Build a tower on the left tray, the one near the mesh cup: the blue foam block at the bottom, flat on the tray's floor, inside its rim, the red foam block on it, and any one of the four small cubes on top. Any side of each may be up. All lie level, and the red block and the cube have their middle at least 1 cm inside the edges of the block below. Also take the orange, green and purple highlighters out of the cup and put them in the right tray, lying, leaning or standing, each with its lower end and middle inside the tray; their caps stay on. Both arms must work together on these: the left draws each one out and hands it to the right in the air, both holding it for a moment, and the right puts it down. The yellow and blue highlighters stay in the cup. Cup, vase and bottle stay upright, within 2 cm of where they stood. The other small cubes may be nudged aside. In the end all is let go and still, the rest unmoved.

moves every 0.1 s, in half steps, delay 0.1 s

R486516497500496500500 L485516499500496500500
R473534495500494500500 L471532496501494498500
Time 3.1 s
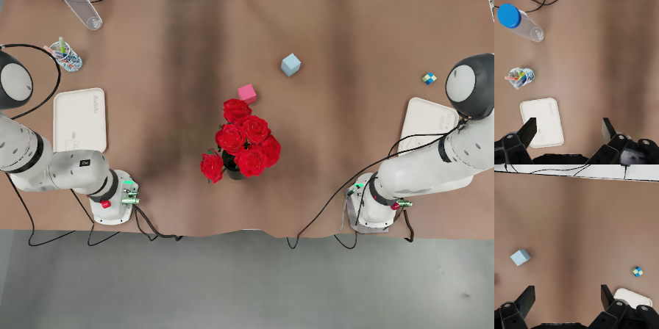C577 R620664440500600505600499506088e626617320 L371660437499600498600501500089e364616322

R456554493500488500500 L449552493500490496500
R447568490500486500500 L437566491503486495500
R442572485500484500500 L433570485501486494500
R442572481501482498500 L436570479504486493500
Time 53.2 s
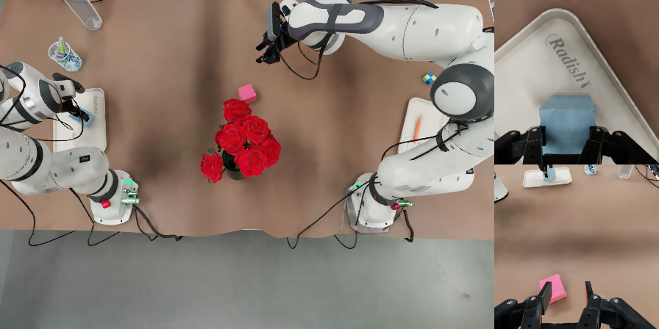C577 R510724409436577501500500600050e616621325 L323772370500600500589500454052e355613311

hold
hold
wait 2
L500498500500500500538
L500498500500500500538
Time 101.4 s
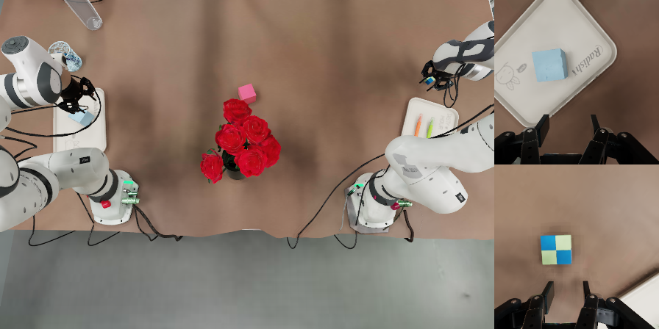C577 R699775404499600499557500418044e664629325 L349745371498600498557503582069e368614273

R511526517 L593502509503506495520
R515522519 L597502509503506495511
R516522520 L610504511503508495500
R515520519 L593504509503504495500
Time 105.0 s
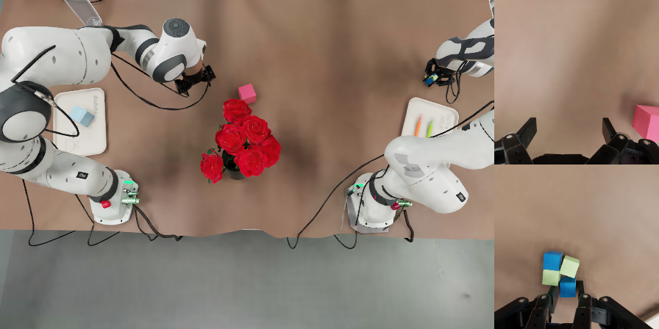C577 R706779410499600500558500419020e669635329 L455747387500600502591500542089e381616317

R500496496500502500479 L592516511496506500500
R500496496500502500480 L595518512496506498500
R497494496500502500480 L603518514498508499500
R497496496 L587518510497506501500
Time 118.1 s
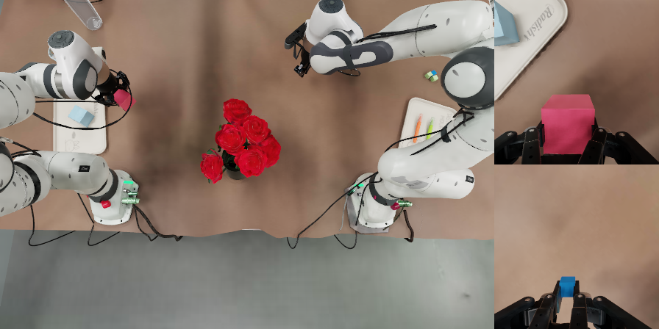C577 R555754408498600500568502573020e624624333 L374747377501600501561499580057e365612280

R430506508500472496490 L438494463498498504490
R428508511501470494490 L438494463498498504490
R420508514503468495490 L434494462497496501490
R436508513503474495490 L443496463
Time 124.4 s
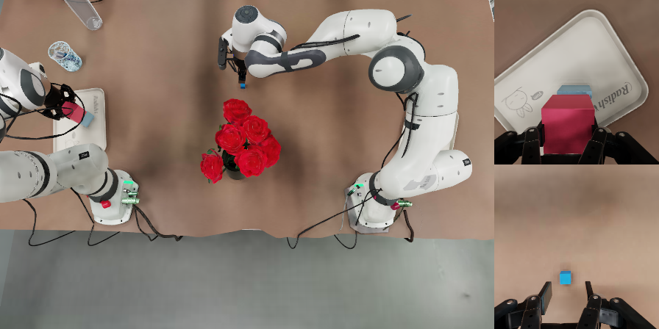C577 R495760410490599501503499600050e601653354 L322755369500600499545501589057e362611291

R558406485498498538500 L491508513502500501532
R558410481499498536500 L493508510502500501532
R557414478499496536500 L494508506500500500524
R550422479499496531500 L498484504500500500514
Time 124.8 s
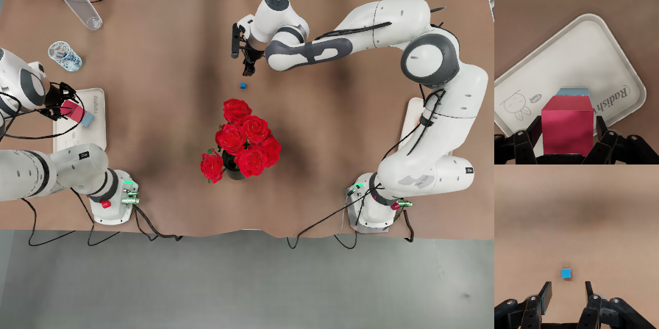C577 R500747411469595501503500600050e616645353 L321756370500600500545500589084e361611291

R544428481499498531500 L501458503500500500505
R538438484500498525500 L503426504
R533446486501498523500e558464468 L507402499
R527454487501498519500 L509394496
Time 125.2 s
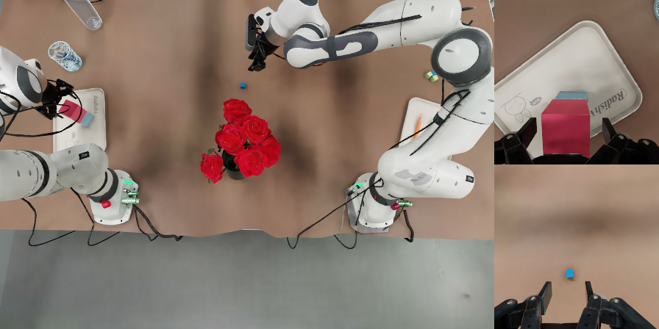C577 R504737410454589500502501600050e629640351 L320751372500600500544500590089e362611289

R524454490501498519500 L508404502501504498500
R524452493501498519500 L508420511501506498500
R523452494502498517500 L500444534504510497500
R524454497502500517500 L494464558504514497500
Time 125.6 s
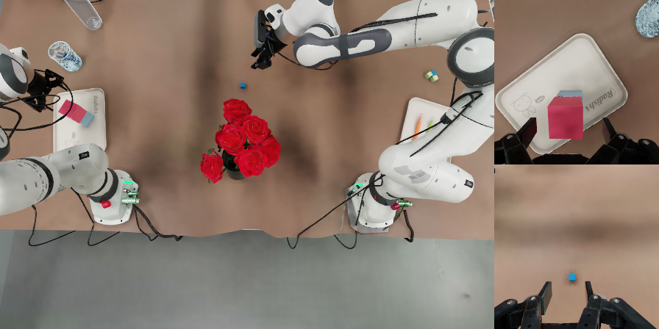C577 R507731409446584500501500600050e636638349 L318739375499600503547498588089e364612283

R517466498500500513500 L499480554503512495500
R511472497501498512500 L496488566501512494500
R505476498499498511500 L491494577504512493500
R503476499499498511500 L486492590506514494500
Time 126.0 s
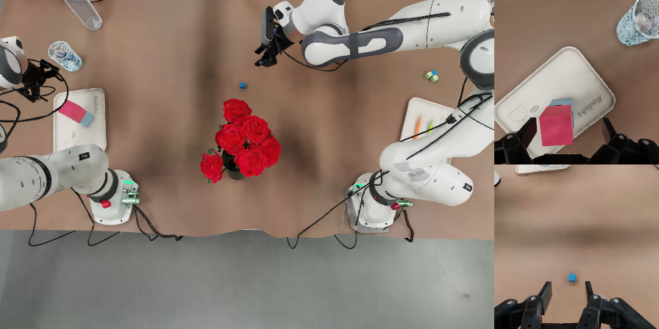C577 R509728409442581501502499600050e641638348 L315736384499600506553496585089e362611287

R502478501499498511500 L490496578506512494500
R502480501499498511500 L488496582506512494500
R502482501498498508500 L486496586506512494500
R502482501498498508500 L483492595508514493500
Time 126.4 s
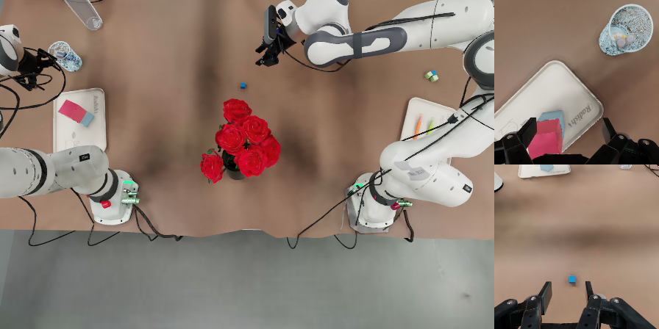C577 R510726408440580501501499600050e643638347 L312735395501600509558493581089e359611296

R499482502498500508500 L487494579507512495500
R499482502498500508500 L487494579507512495500
R499484502498500508500 L490496574506510497500
R502484501498498508500 L493494573507510495500
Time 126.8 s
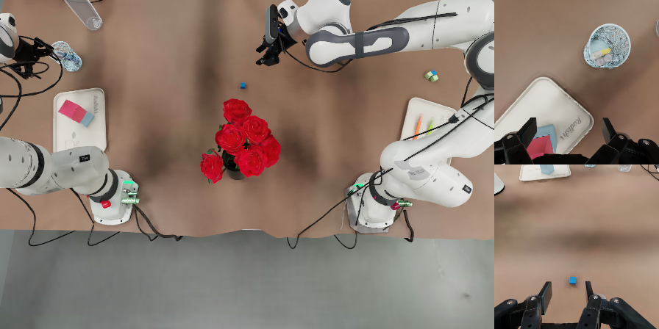C577 R510725408438579501502499600050e644638347 L308734406502599512564490577089e356612305

R501484503498498508500 L495494565505510496500
R501484503498498508500 L498496555505508496500
R501486503499498506500 L503496540503504495500
R499486502 L505496532503504495500
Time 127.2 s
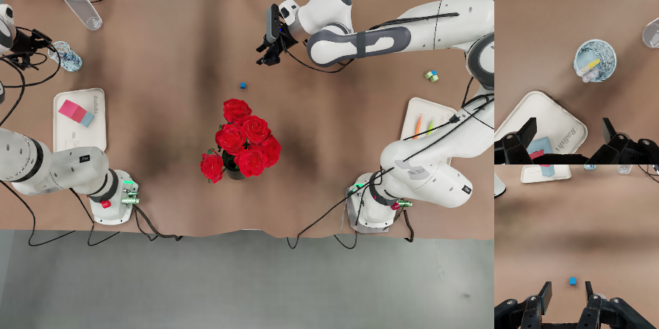C577 R510725408437578501501500600050e645639347 L306733414502599514567488573089e355613311

R499488502 L508496527503504495500
R498488504 L509494525503504495500
R500490504 L509494525503502495500
R501494503 L509494525503502495500
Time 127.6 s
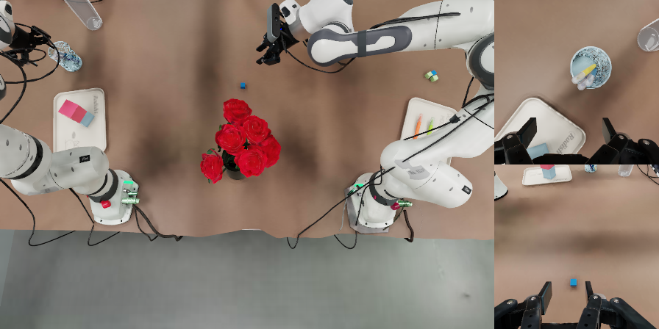C577 R510724408436577501501500600050e645639347 L304733417502599515569487572089e354614314

R499496502 L512496524503502495500
L512496520501502494500
L515498515501502494500
L515498510501500494500
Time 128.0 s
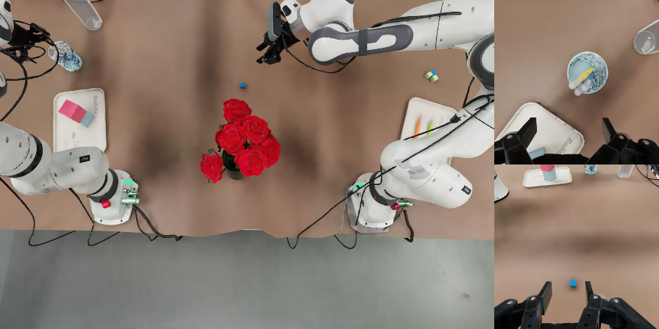C577 R510723408436577500501500600050e646639347 L303733420502599516569487571089e354614315

L518496505501500494500
L519496503501500494500
L519496503501500494500
L519496503501500494500
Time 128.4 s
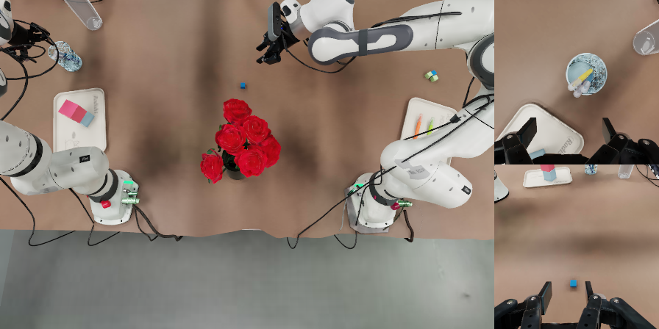C577 R510723408436577500501500600050e646639347 L304733420503599517570486570089e354615316

L517496502
L512496499
L508496498
L505496496
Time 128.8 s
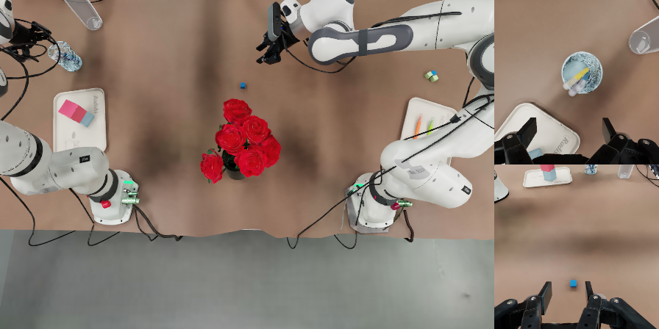C577 R510723408436577500501500600050e646639347 L305733421505598517569484570089e354615316

L503496495
L502496496
L502498496
hold
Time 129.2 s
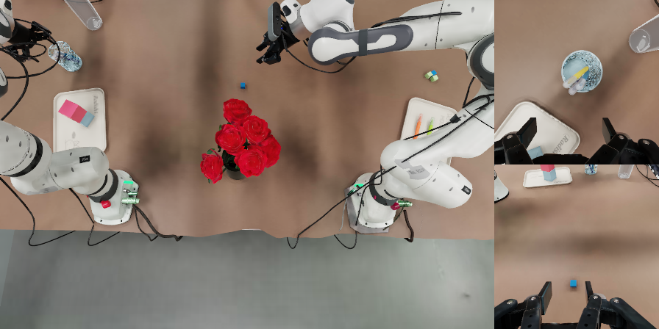C577 R510723408436577500501500600050e646639347 L306733421505598517569484570089e354615316

hold
hold
L501504498505498498460
L498512499512498495460
L496528500523498492460
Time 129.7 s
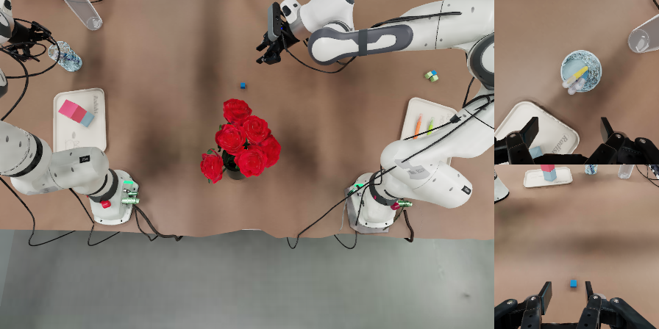C577 R510723408436577500500500600050e646639347 L306733421507598518569482570075e354615316

L491542500532498490460
L486554497535498489460
L482562495536498492468
L480566499527496496478
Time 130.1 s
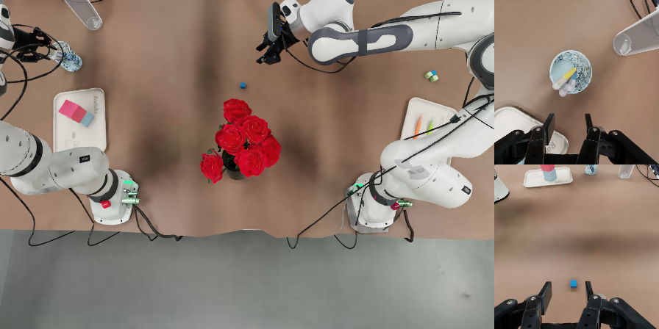C577 R510723408436577500500500600050e646639347 L307737422517592535566463565035e353615317

L481568506517496502488
L486566513507496504500
L490564519502498505500
L488560518499498506500
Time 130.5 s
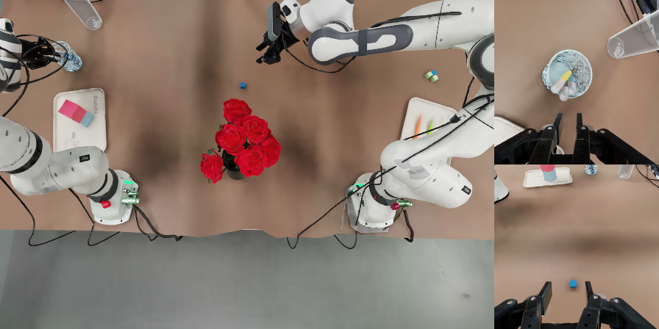C577 R510723408436576500500500600050e646639347 L308745423519589542565456562023e352616321

L484556521498496508500
L480544516498496508500
L474532515499496506500
L469522515499496506500
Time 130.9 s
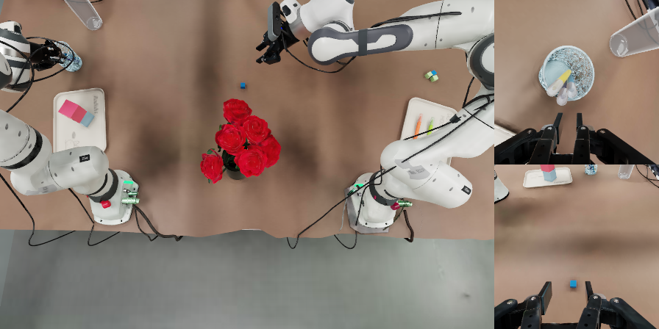C577 R510723408436576500500500600050e646639347 L309750425519589542565457562023e352618325

L465514515501496507500
L465512515499496506500
L466514513500496504500
L466516513498496504500
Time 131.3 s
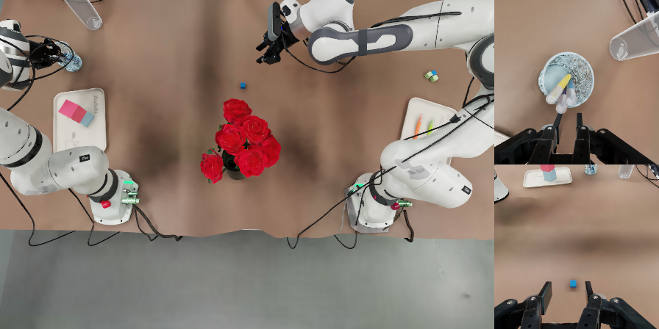C577 R510723408436577500500500600050e646639347 L307749428518589543566457562023e351619327

L467516512
L468516513
L473516508
L478518504
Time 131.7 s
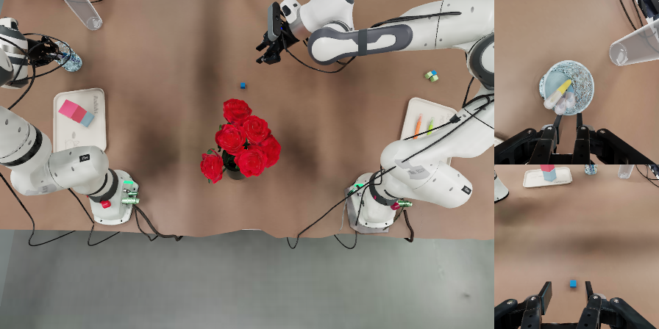C577 R510723408436577500500500600050e646639347 L305748430517589543566457562023e350619328

L482518500
L484518496
L484518496
L484518496
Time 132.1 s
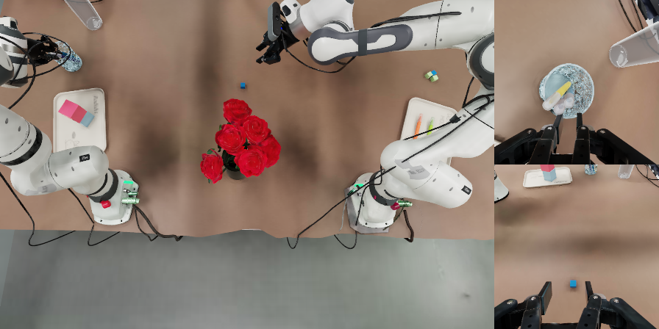C577 R510723408436577500500500600050e646639347 L304749430517589543565457562023e350620329

L486516497
L492512498
L497506501
hold
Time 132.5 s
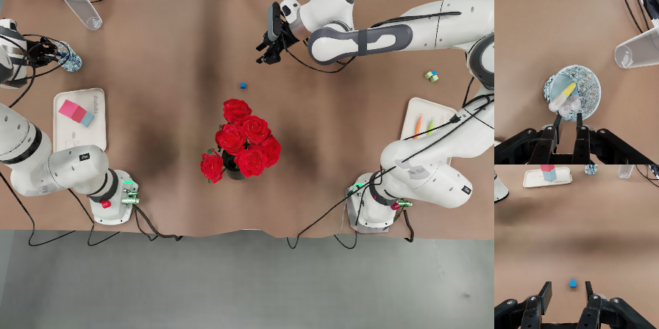C577 R510723408436577500500500600050e646639347 L302751429516589542565458563023e349621330

hold
hold
hold
hold
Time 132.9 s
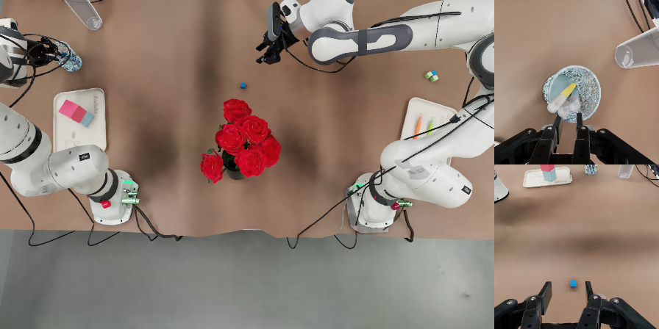C577 R510723408436577500500500600050e646639347 L302751430516589542565459564023e349621330

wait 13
L500502496
L500502496
hold
hold
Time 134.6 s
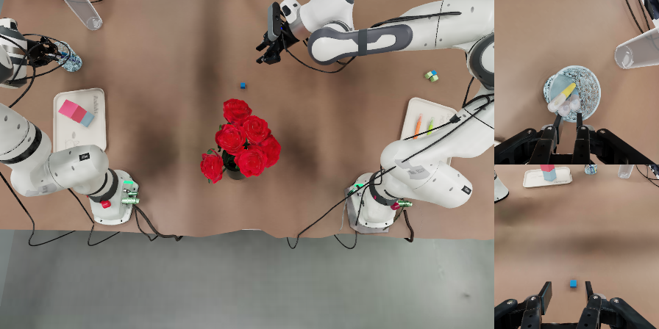C577 R510723408436577500501500600050e646639347 L302751430516589542565459564023e349621330

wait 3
L498482492
L496464482
L496456478501504503500
L499456477502508501500
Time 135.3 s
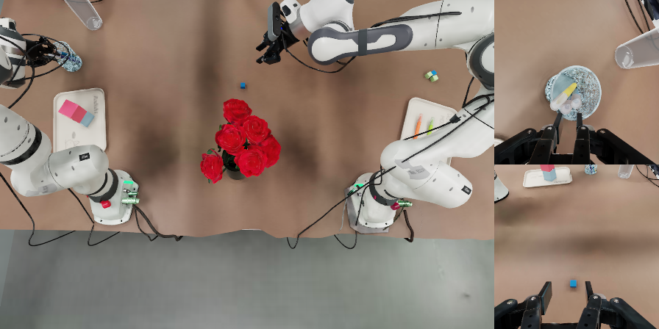C577 R510723408436577500501500600050e646639347 L301748428515590542566460563023e349620328

L501466480504520505530
L503478486505530507530
L502486492508544511526
L500492496508552511516
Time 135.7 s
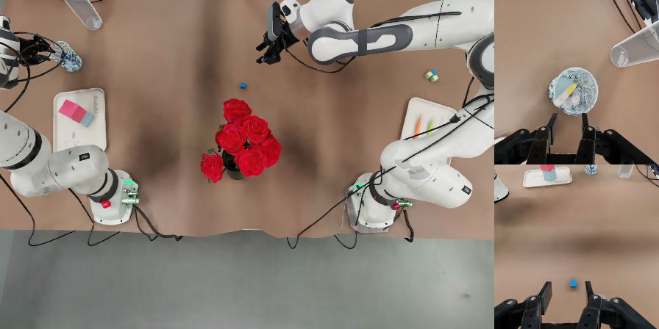C577 R510723408436577500501500600050e646639347 L300743426514589543574462555045e350618323

L499496497509556514507
L496494503509558514500
L495494509510558515500
L493494512511558513500
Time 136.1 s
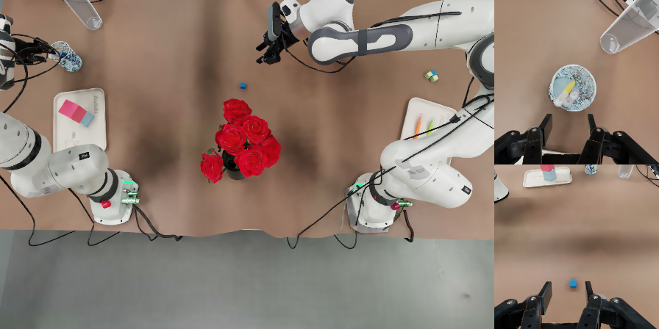C577 R510723408436577500501500600050e646639347 L299743425517589542589468532052e350617323

L492496514511558513500
L492498514510558515500
L492500516510558515500
L492504519510558515500
